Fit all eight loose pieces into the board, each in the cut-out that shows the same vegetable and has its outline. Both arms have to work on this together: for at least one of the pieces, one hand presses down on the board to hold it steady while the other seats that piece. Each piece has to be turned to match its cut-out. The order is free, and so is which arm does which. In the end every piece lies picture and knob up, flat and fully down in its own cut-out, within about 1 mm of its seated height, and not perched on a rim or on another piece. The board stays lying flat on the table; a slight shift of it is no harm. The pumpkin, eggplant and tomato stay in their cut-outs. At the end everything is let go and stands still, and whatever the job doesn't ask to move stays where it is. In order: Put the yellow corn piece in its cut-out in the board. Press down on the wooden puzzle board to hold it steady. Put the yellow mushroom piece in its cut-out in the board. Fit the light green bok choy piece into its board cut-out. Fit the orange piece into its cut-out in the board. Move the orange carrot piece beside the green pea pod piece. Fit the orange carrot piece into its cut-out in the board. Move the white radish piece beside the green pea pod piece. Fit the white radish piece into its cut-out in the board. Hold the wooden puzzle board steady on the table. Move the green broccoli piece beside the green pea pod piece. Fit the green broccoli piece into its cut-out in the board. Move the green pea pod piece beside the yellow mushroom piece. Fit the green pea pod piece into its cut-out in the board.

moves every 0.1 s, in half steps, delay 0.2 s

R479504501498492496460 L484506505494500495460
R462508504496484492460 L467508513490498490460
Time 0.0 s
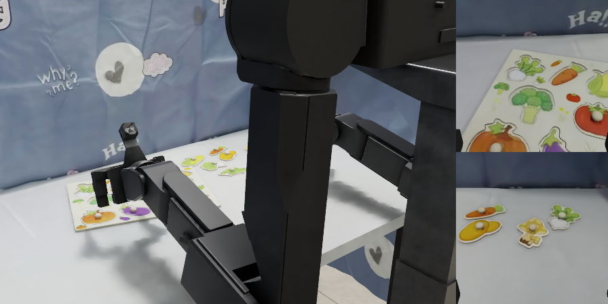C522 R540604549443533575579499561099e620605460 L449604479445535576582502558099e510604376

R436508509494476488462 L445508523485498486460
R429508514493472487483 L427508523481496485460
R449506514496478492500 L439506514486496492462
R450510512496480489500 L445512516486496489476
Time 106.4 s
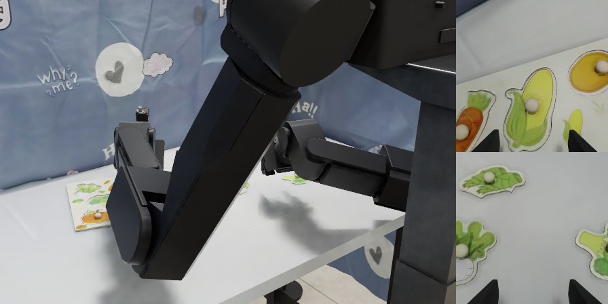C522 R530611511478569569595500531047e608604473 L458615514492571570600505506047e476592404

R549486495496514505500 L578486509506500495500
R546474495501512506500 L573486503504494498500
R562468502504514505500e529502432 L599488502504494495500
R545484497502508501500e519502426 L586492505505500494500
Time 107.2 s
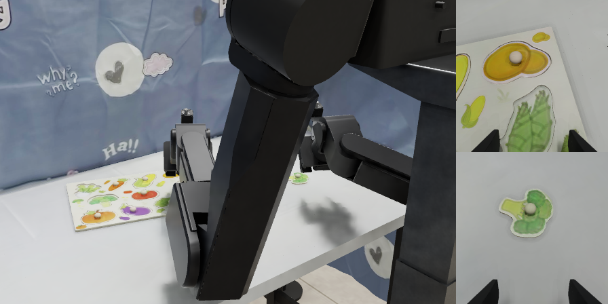C522 R551608507488571569598500517047e620605450 L481616513485571569599505516047e495601404

R534488498499508504500 L570490503503500492500
R514482505504502505500 L554492501504494498500
R517482508505500504500e512496481 L569494502504496495500
R522492504e514494475 L574498501503498492500e532506501
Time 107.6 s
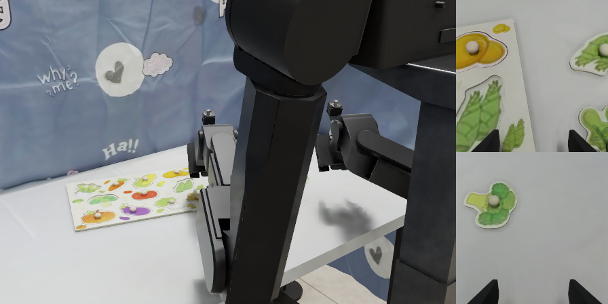C522 R559608505491572569599499513047e624604442 L492616513483572568598504520047e503603405

R519492502 L549490505504496495500e510502503
R502490504 L538490504
R497488508504502505500 L526492502
R497490508 L526496499
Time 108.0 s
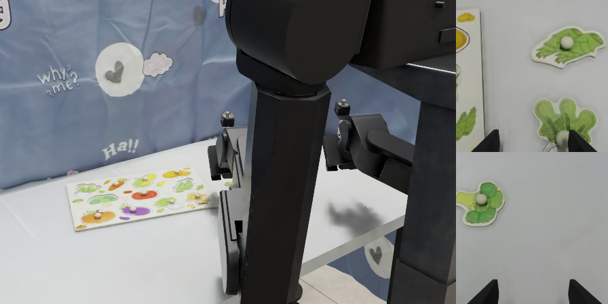C522 R563608505492572569599498513047e627603439 L503617513484572568598502521047e508604405

R497490508 L528500499
R497490508e488502489 L530498500e497500500
R497490508e488502486 L530494503504500495500e493498502
R499494502 L528494503
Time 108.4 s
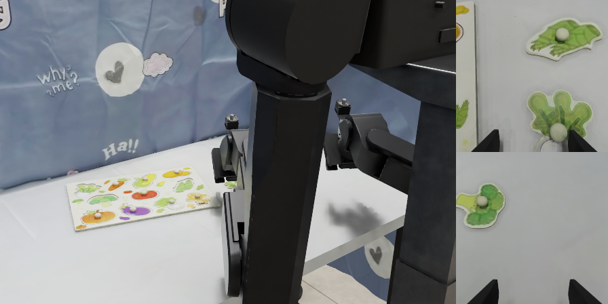C522 R563608505492571570599498514047e627603439 L505619512483572567597501523047e508604404

L508494503
L502494501
L502494501
L502492501
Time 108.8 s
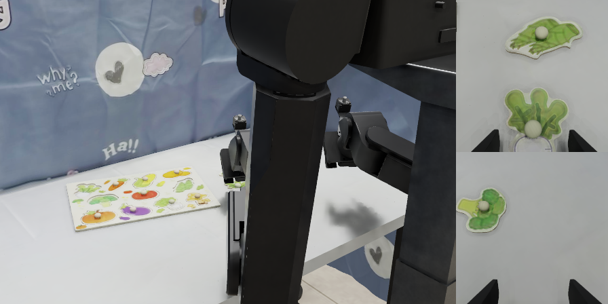C522 R562607505491571570599500512047e626603438 L509619512485572568598500521047e508604405

L502494501
L502494501
L502494501
L502494501
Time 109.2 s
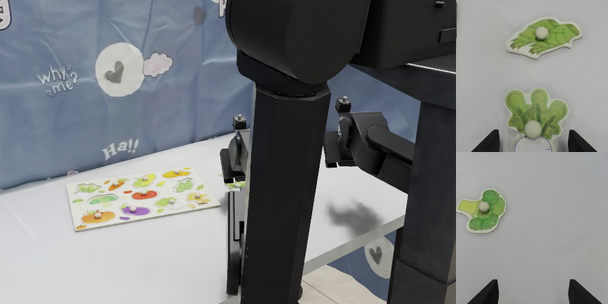C522 R562607506491570570599500513047e626603438 L509619513485572568598500521047e508604405

L502494501
L502496501
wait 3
L498504506
L494510511
L494516511
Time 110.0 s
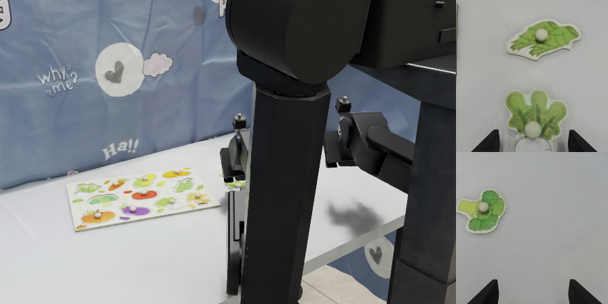C522 R562607506491570570599500513047e626603438 L509618513485571569598500521047e508604405

L493520510
L493520510e478494509
L494520508e474494508
L492518507498502506484
